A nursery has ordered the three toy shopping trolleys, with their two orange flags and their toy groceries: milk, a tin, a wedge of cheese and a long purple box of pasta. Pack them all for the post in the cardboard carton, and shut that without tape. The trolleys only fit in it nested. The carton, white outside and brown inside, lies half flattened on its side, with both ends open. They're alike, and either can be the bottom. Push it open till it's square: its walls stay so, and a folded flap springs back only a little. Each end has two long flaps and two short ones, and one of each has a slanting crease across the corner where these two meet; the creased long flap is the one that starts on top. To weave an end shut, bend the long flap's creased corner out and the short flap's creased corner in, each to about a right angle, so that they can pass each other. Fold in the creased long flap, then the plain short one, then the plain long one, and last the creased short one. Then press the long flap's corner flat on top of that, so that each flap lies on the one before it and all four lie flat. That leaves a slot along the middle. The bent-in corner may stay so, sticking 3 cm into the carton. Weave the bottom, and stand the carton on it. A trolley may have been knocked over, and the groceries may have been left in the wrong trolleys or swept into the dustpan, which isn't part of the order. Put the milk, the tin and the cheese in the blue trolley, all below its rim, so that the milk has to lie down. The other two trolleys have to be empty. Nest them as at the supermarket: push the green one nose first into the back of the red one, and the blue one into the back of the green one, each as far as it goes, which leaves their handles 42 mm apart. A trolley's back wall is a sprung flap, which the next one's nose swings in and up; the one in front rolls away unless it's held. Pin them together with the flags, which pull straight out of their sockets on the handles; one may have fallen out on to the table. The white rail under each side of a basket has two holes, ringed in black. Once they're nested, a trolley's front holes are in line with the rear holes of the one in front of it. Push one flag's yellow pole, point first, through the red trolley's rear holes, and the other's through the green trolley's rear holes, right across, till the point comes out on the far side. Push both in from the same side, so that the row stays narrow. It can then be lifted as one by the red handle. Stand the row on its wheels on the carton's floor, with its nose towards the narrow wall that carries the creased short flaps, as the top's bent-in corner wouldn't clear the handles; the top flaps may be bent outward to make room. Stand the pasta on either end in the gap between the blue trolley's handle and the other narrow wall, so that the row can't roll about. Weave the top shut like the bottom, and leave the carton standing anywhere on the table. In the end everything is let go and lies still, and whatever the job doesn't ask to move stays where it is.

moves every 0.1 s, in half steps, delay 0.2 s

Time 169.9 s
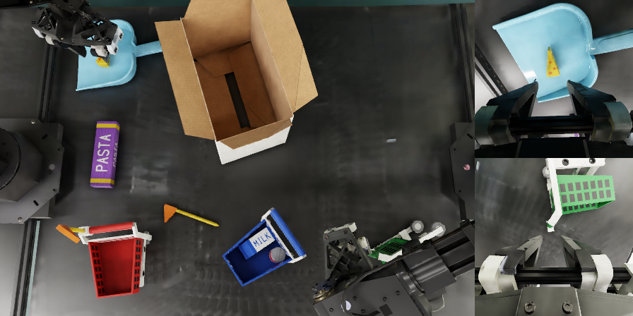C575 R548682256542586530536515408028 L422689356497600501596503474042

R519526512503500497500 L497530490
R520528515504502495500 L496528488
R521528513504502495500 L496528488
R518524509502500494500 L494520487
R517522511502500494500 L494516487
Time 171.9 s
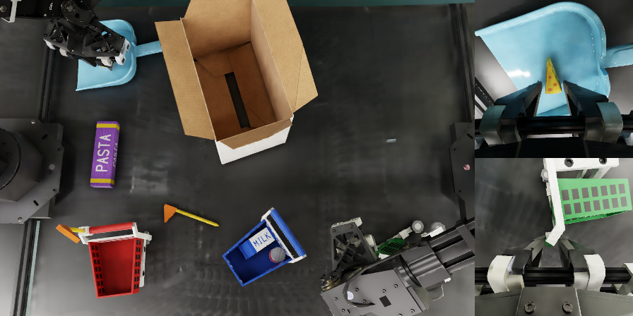C575 R553691259544584531536516408015 L422699355497600501597503475030

hold
R500500500500500500484 L502498501500500500485
R500500500500500500484 L501498503502500501485
R500500500500500500489 L502498501500500500491
R500500500500500500489 L502498501500500500493
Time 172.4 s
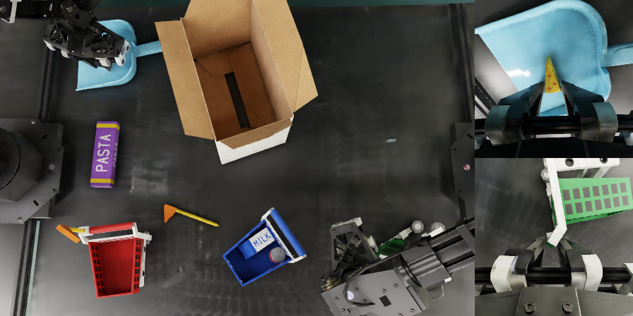C575 R553691259543584531536516408011 L422699355497600501597503474022

R500500500500500500489 L500498500500500500493
L501498503502500501493
hold
hold
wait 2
R500474500 L502466494
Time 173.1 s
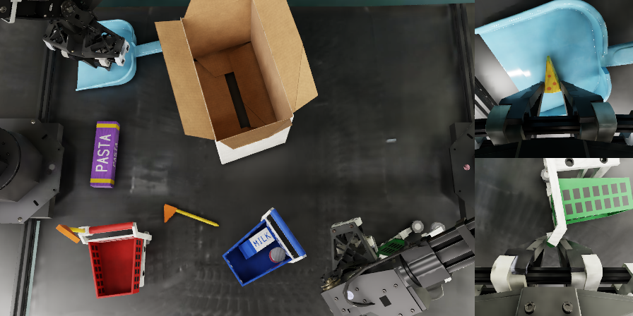C575 R553691259544584532536516408011 L422698355497600501597503474022

R500446500 L501434487
R495434496506506511490 L512412475501508498490
R487432488510510523490 L526410467501518498490
R483442484514514536490 L546412445501540498490
R482448480514516545490 L560416427501558498490
R483452478512520550490 L563420409501568498490
